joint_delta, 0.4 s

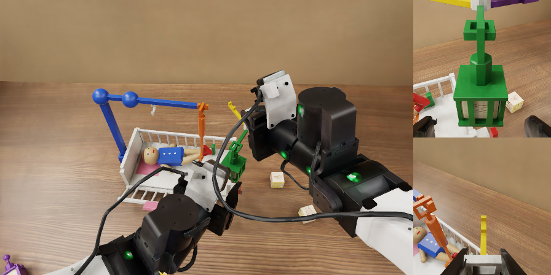R joints 25 75 56 -1 -7 -3, 383 -52 284, 80 50 -35, 53 -85 0, 22. L joints -50 72 29 27 -22 -6, 289 -2 198, 85 -46 -26, -47 -88 0, 58. Camera 7 -5 703, 60 6 -80, 5 -100 -4

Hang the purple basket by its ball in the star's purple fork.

R500500500500500500489 L523370480360490436510
